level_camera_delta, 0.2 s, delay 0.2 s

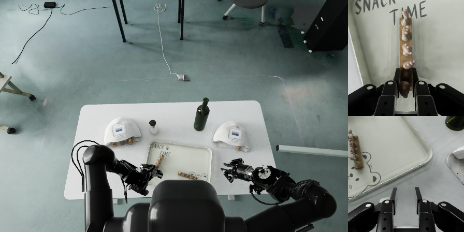R 268 1143 295, -52 76 38, 59 0 81, 29. L -108 1205 305, 19 90 39, 90 -1 -43, 18. Camera 1235, 0 88 47, 100 0 0

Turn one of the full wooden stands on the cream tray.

R500500500500500500501 L501497501500539500488
